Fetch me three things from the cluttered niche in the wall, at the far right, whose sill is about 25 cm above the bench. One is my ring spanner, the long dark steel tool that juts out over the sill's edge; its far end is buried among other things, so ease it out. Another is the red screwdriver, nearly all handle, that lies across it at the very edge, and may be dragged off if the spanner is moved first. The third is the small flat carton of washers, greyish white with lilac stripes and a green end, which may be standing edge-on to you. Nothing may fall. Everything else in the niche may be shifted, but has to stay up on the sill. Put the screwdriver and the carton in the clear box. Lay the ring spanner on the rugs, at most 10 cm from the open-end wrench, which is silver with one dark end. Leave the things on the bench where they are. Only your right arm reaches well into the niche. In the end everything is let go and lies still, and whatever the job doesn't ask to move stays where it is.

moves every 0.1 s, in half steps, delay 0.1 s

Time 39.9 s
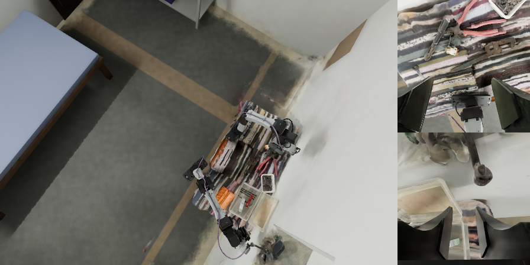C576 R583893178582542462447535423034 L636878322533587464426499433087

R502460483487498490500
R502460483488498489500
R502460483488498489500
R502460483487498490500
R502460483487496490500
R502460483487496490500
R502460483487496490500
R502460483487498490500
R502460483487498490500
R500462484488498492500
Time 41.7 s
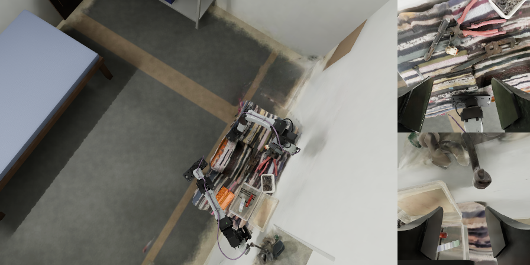C576 R583892177583540462448534422064 L636878322533587464426499433087

R515482465491498492500
R518484465491498492500
R520484464491498492500
R520484464491496492500
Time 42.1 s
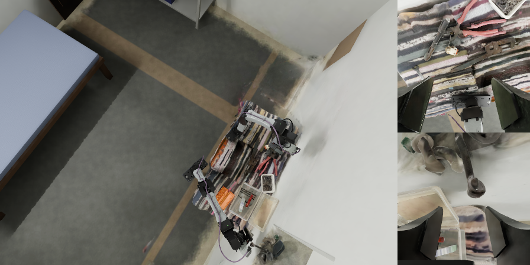C576 R585893173583540462448534422064 L636878322533587464426499433087

R520482464490496490500
R521484465491496492500
R519486469491498492500
R518484471491498492500
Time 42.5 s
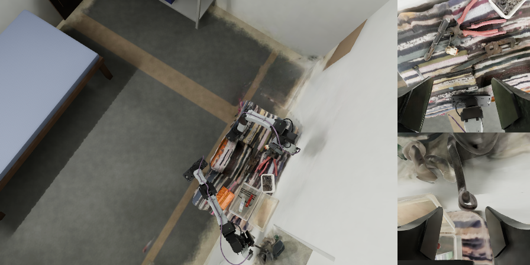C576 R588895168584539462449534421064 L636878322533587464426499433087

R514482479492498493500
R513478482491498492500
R510474487492498493500
R508476491492498493500
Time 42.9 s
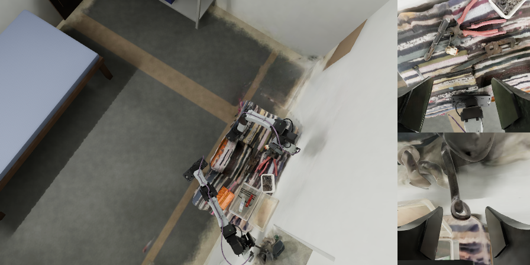C576 R589897165584538462449534421064 L636878322533587464426499433087

R508476491492496493500
R508478494493496495500
R508478494493498495500
R505480496493498495500
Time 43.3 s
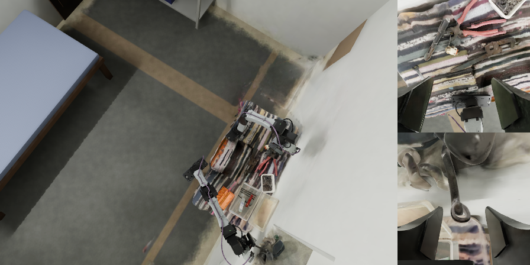C576 R590896165584538462449533421064 L636878322533587464426499433087

R505482496495498494500
R505482496495498494500
R505482496495498494500
R505482496493498495500
R505482496493498495500
R503484498495498497500
R503484498496498495500
